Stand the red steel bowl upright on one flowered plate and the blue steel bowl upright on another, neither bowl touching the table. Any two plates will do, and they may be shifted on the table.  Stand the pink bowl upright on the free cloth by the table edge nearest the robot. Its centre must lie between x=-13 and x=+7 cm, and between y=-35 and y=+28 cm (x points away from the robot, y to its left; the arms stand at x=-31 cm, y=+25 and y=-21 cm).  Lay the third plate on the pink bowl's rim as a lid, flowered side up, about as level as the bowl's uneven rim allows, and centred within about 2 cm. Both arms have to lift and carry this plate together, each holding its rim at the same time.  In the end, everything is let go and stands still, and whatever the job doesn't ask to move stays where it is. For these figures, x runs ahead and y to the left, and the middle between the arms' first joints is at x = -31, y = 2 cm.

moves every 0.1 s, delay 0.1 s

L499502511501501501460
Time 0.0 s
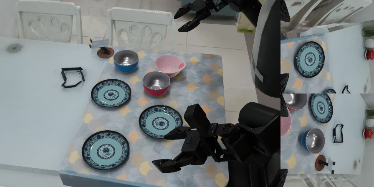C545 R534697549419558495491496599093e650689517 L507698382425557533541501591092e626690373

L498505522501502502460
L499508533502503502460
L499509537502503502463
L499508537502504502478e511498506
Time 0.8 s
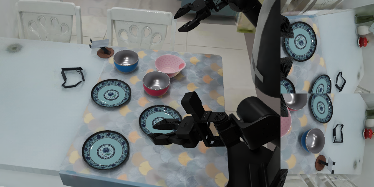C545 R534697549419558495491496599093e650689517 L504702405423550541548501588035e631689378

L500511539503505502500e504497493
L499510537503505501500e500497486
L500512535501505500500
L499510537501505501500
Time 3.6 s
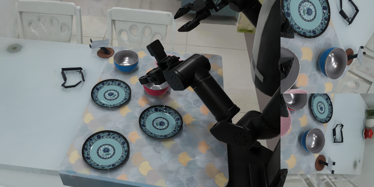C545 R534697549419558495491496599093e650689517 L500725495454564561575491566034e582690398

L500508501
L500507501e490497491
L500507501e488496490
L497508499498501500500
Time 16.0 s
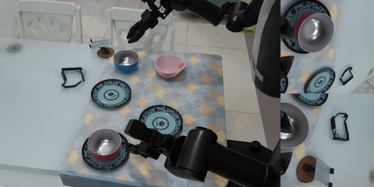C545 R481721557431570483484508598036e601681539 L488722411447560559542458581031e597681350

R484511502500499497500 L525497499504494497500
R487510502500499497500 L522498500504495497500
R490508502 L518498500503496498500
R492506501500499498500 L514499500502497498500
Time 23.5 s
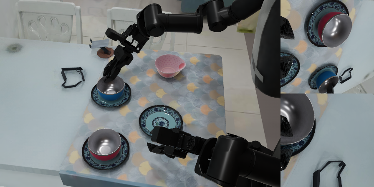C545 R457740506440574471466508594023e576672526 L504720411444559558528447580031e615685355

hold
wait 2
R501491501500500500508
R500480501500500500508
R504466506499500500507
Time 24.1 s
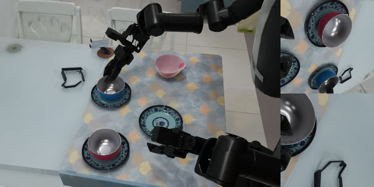C545 R457737506440575471466509594029e577672528 L504720411444559558528447580031e615685355

R509458512
R517468518498500501500
R525483519497500500500
R528495519497500499500
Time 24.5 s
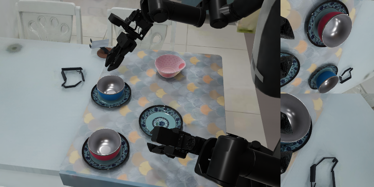C545 R462725511440574470466511593032e580672533 L504720411444559558528447580031e615685355

R528495519497500500500e525506522
R530497520497500499500
R529500522498500499500
R528499519497500499500
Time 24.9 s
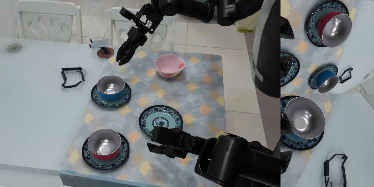C545 R474724519441574466466515593032e590675541 L504720411444559558528447580031e615685355

R531499519496500499500
R529499520497501499500
R529500521497501499500
R531499519496500499500
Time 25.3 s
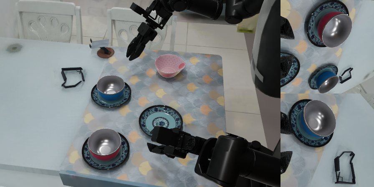C545 R487723526443573462466521592032e602676548 L504720411444559558528447580031e615685355

R529500520497500499500
R529500520497500499500
R531499520497500499500
R529499521498501499500
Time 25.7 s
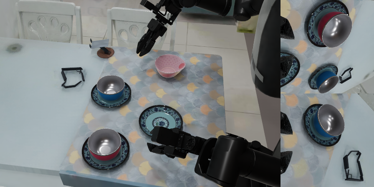C545 R497723533444572459466525591032e612675553 L504720411444559558528447580031e615685355

R529499520498501499500
R531500520497500499500
R529500520497500499500
R527502518
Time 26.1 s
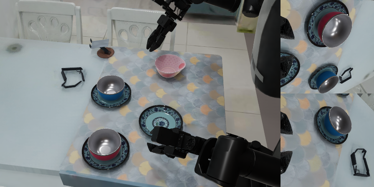C545 R509723541444571456467529590032e622673557 L504720411444559558528447580031e615685355

R524503514498500499500
R521504511
R516503510
R513502508
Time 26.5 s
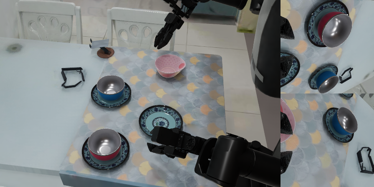C545 R517724546445570455467531589032e630672559 L504720411444559558528447580031e615685355

R508500504499500500500
R505503501
R503505499
R503507499
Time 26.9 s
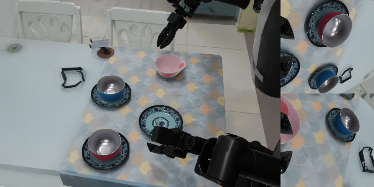C545 R520725547445570454467532589032e633671559 L504720411444559558528447580031e615685355

R503506499
R503507498
R503507498
R503507498
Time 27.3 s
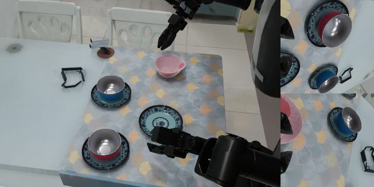C545 R521727547445570454467532589032e634671558 L504720411444559558528447580031e615685355

R502504499
R501502499
hold
hold
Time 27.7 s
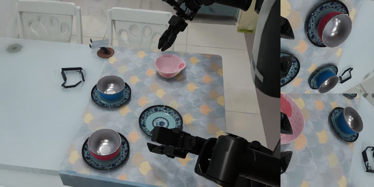C545 R521728547445570454467532589032e635672558 L504720411444559558528447580031e615685355

R502513496
R504525492
R507533489499501499494
R506530490499501499494
R504520493
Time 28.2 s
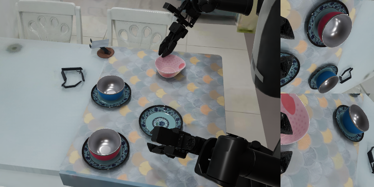C545 R523738544444569454467532589029e636674555 L504720411444559558528447580031e615685355

R502508497500500499472
R500501500500500500473
R499500501500500500482
hold
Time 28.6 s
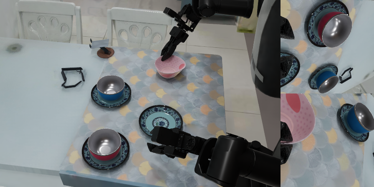C545 R523741543445570454468533589005e636675553 L504720411444559558528447580031e615685355

hold
hold
R500494499
R500488499
R499480500
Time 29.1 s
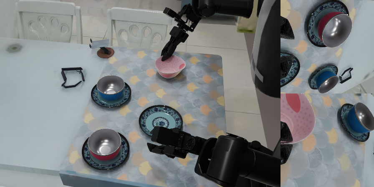C545 R524740543446570454468533589005e636675554 L504720411444559558528447580031e615685355

R498475502
R498477502
R498481501
R498489501
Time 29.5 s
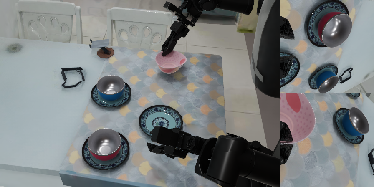C545 R524733543446570454468533589005e637674555 L504720411444559558528447580031e615685355

R498494500
R499497500
R498497500
R498497501
R499497501
R499498500
R499498500
R499498500
R499498500
R499498500
R499498500
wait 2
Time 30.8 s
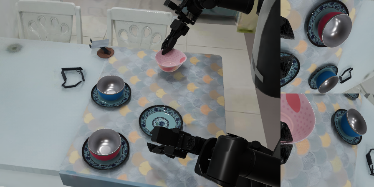C545 R523731543445570454468533589005e637674555 L504720411444559558528447580031e615685355

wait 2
R504500492
R508500483
R514500471
R516501466
R514500470
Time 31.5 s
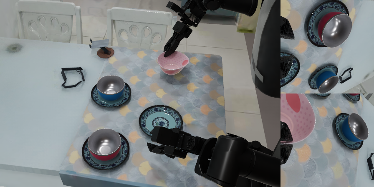C545 R527730534445570455468532589005e641676551 L504720411444559558528447580031e615685355

R514500471
R516500469
R516501468
R516501468
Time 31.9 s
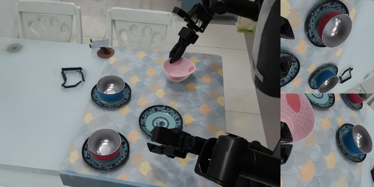C545 R532730524445570455468532589005e646678546 L504720411444559558528447580031e615685355

R516501466
R516501466
R516501467
R516501466
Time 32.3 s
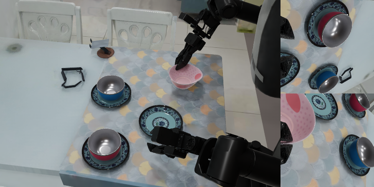C545 R538730511445570455468532589005e653680539 L504720411444559558528447580031e615685355

R516501467
R516501467
R517503466
R516502466
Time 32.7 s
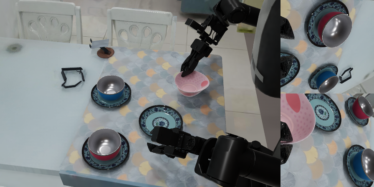C545 R544731500445570455468532589005e658681533 L504720411444559558528447580031e615685355

R514507471
R511510477
R511512480
R508511483
